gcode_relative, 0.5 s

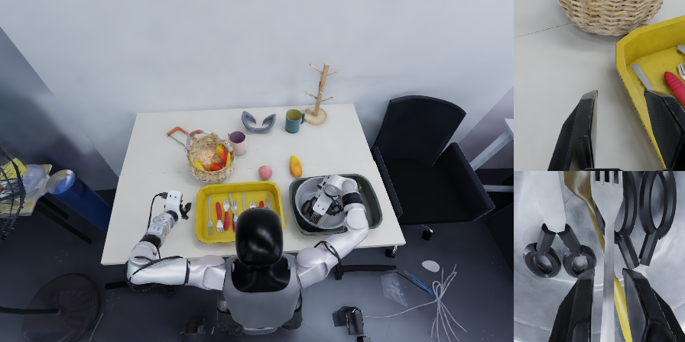R 314 -270 80, 15 1 -99, 59 80 10, 18. L 306 272 120, 78 -25 -57, -29 -96 1, 33. Camera -191 19 1071, 55 -2 -83, -4 -100 0

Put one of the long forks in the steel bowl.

T1 G91 G1 X-0.9 Y0.8 Z-0.3 A0.1 B0.0 C0.1 S0.0
T2 G91 G1 X0.0 Y0.0 Z0.0 A0.0 B0.0 C0.0 S31.8
